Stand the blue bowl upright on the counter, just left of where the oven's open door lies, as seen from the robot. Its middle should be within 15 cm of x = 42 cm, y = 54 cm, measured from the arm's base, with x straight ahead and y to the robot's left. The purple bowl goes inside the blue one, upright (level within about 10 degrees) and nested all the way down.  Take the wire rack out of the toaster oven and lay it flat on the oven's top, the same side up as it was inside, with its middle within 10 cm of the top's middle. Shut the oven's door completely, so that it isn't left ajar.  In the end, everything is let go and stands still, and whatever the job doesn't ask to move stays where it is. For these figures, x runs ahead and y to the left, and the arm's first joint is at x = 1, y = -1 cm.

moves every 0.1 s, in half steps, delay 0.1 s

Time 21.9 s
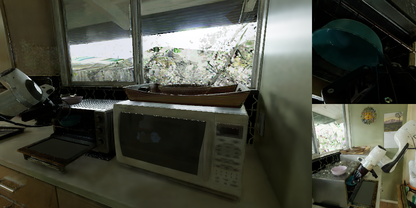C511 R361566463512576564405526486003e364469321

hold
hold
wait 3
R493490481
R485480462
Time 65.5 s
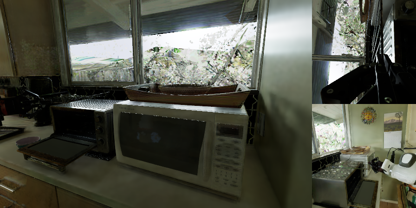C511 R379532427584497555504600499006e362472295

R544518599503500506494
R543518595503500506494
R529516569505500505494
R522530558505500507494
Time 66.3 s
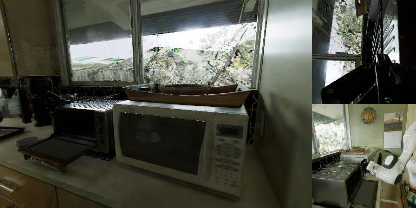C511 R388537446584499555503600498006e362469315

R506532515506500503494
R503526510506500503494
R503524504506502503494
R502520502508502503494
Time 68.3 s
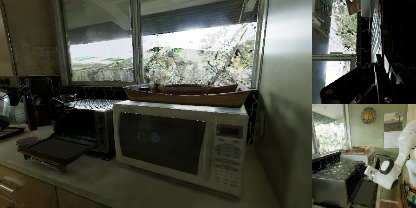C511 R389545450584499555501600501013e363470324

R500502498500500500522
R500504498498500500512
R500504498
R500504498
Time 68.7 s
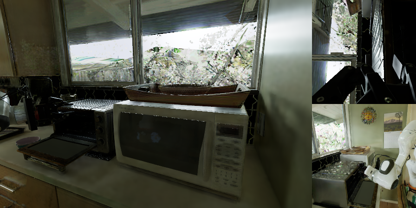C511 R390545450584498555501600501040e363470324

R500504498
R500504498
R500504498
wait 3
R478500485
R456500472
R432504459498500502500
R418502448497502505500
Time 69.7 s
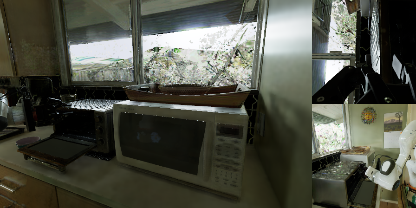C511 R386546448583499555500600500040e362470324

R424498448
R424498448495504507500
R425500450493504507500
R420502448491504509500
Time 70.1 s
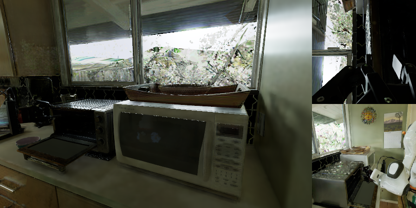C511 R374548442583503556497600499040e360470322

R438498462493502507500
R437496464493504507500
R433498465491504507500
R422502460489504510500
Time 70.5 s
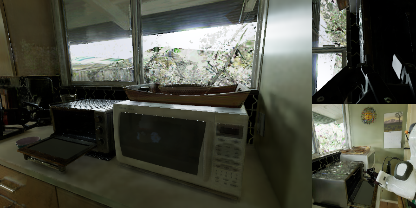C511 R364550437582509556492600496040e359470319

R435500468491504507500
R431502467491504509500
R429506465491504509500
R418510463489506512500
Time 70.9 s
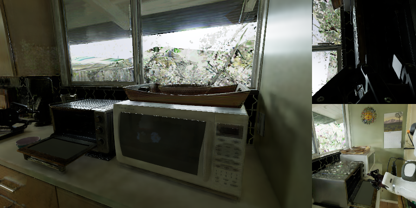C511 R354552432582515556487599492040e358470318

R433506471491504507500
R429514471489504508500
R427522469489506508500
R417528465487506510500
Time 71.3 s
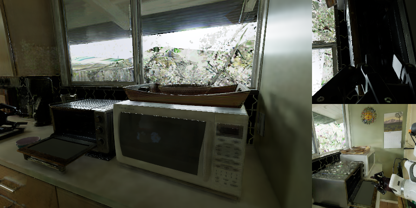C511 R344553427580520556483598490040e357470319

R432522473489506508500
R432534477489506510460
R434546477491506509460
R428558473491506511464
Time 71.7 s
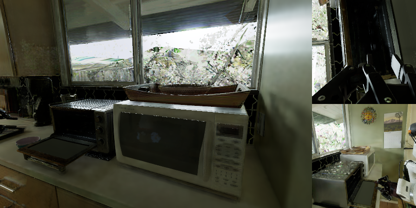C511 R334557423579526555479597485031e356471323

R442548478493508509474
R449560481495508507484
R454570486497508506494
R452584486497508506500
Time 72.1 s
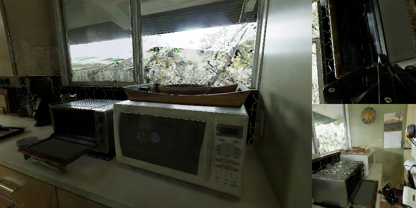C511 R326565420578530554476595482000e353472331

R460566491497506505500
R466572499498506502500
R471576506
R473586508
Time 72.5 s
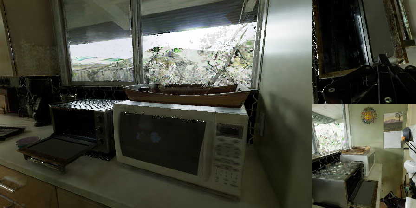C511 R322576419578534552473594480000e351476342

R477570507
R479576509
R479578511
R477588511504504497500
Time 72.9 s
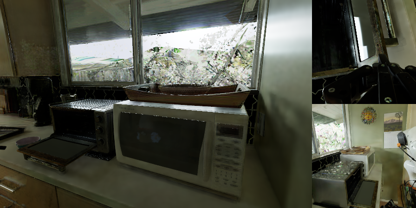C511 R320587419578535552472594479000e348482352

R481568511504504497500
R494566517504504497500
R507560525506504497500
R509540525506502497500
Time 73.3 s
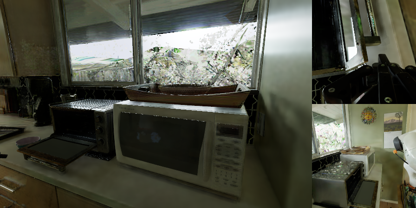C511 R318598420578535551472593479000e344488361

R520526528506502497500
R524512527
R517502522
R521500523
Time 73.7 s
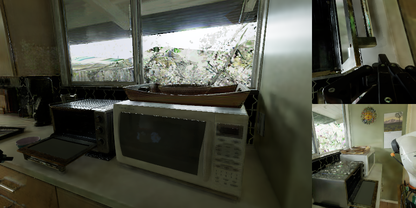C511 R322602423579534551473594480000e344491364

R523502523
R525502523
R521504519
R520504515
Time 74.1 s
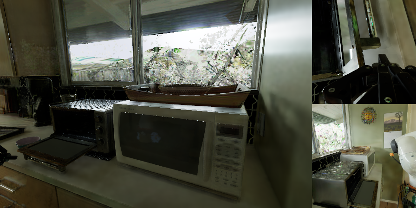C511 R325602426580533550473594481000e345491365

R518502516
R520500515
R520500515
R522498515
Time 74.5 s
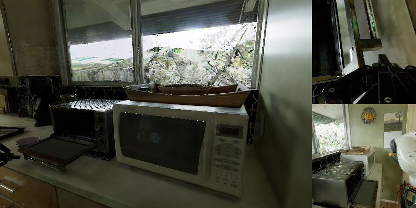C511 R327603427580533550473594481000e346491365

R518496514
R514496510
R509494509
R507494505
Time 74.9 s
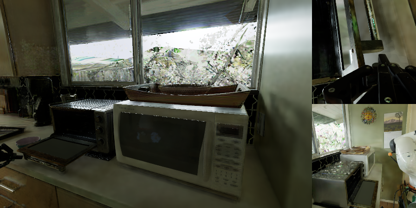C511 R328604428580533550473594481000e347491366

R505494505
R507494505
R505492505
R505494503
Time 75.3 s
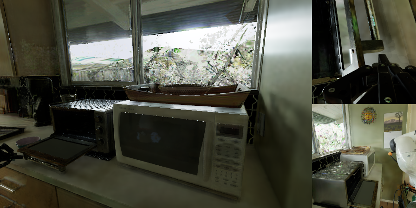C511 R329604429580533551472594481000e347490365

R500496502
hold
hold
hold
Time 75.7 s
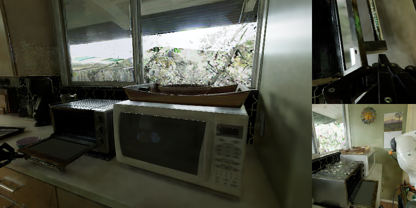C511 R330603429579533551472594482000e348489364

hold
hold
R498480498
R498460498
R500434500
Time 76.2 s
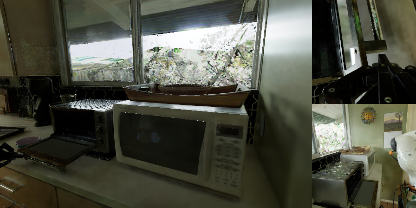C511 R329602429579533552473594482000e348489363

R500414500
R506396501
R513384504
R522380513
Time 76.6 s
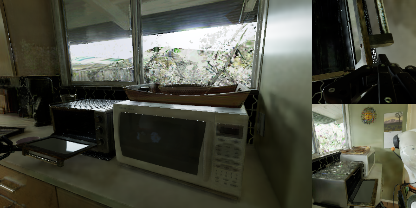C511 R328592431578532553473595482000e349484357

R527382521
R532388530
R535396538
R536404546
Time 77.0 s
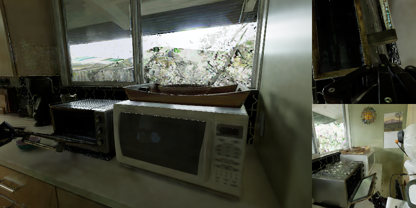C511 R330576436578532554474595482000e353478347

R538412553496506501500
R537420566496506503500
R539428578496506503500
R540442585496504503500
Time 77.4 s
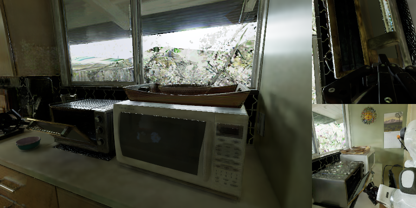C511 R335562444579532553474595482000e356475341

R538454586
R530470573
R525482563
R517492554
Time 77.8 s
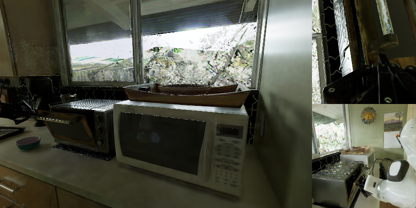C511 R340554454579532553474595482000e358474341

R513500551
R510504547
R510508543
R509510539
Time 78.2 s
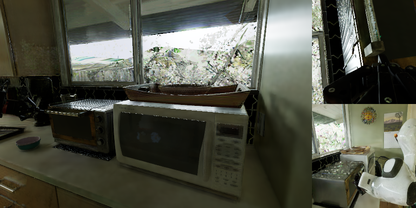C511 R342552459579531553474595482000e358475343

R509512535
R509512535
R509512535
R509512533
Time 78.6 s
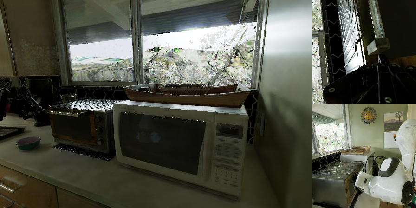C511 R343551463579531553474595482000e359475344

R508512527
R505514522
R502514518
R502514518
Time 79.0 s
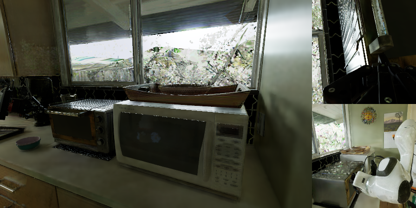C511 R344551464579531553474595482000e359476346

R502512516
R502512516
R501510510
R499506504
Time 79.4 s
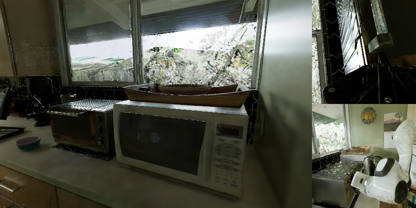C511 R345552466579533552473594481000e359476347

hold
hold
R502496500
R481486482500502500540
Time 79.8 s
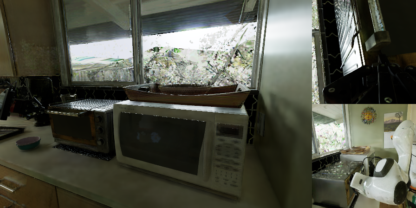C511 R344553466579534552473594481000e359477348

R461478463500502500540
R458474459500502500540
R450468440500502498540
R448464428500504498540
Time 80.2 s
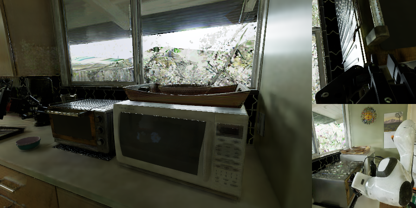C511 R339551465578534553472594481027e359477348

R451460422500504498540
R455458423500504498540
R466460430500504498538
R476464439500506498529
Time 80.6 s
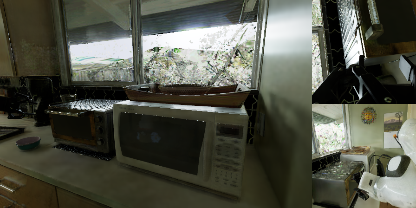C511 R331547458578533553473594481064e357476345

R483470446500506498519
R487476451498506498510
R490480455
R492482457
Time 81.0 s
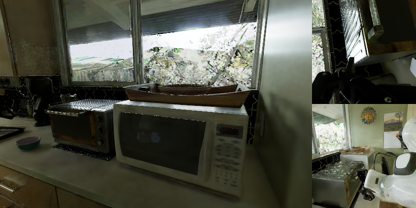C511 R328544454578533553473594481088e356475343

R492482457
R492482457
R492482457
R497484460
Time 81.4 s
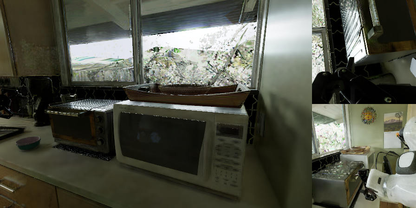C511 R326543452578533553473594481088e355475343

R499486464
R504488467
R504488469
R504488469
